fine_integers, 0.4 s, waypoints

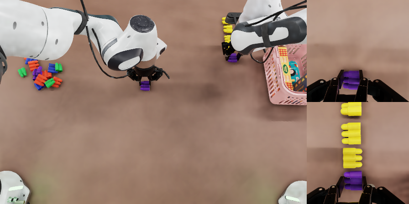R 579 -328 16, -1 0 -100, 4 -100 0, 43. L 445 48 16, -1 0 -100, 4 -100 0, 36. Camera -2 0 892, 38 1 -93, 3 -100 0
57944,-32816,1618,31386,560,-91,4288,44540,4809,1573,-31363,-583,78,3605

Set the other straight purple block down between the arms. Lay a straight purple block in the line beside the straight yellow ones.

57993,-32794,1892,31390,527,-9,5105,44370,4866,1692,-31359,-567,99,5128
